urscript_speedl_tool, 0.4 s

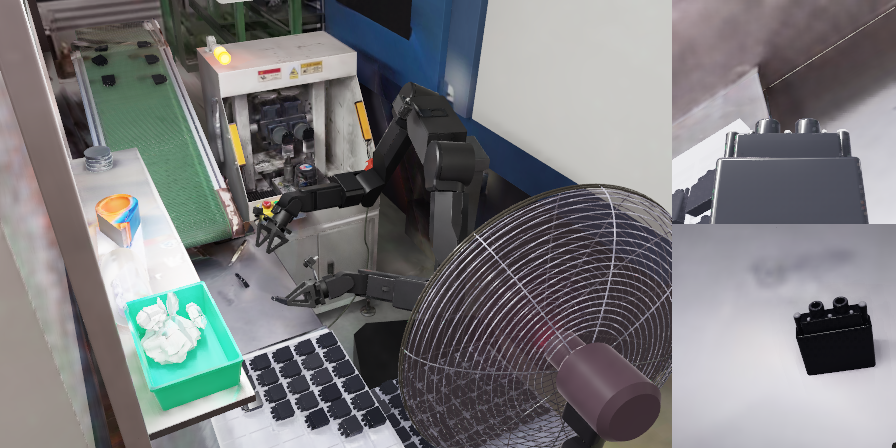R -236 1158 1559, -51 65 -56, -56 24 79, 73. L -132 1137 1273, -93 13 -35, -24 52 82, 48. Camera 1235, 0 56 83, 100 0 0

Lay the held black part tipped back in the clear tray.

speedl(in_tool([-0.023, 0.039, 0.091, -0.26, 0.01, -0.48]), a=5) # right
rq_move(67) # right
speedl(in_tool([-0.141, -0.244, 0.012, -0.07, -0.45, -0.50]), a=5) # left
rq_move(160) # left
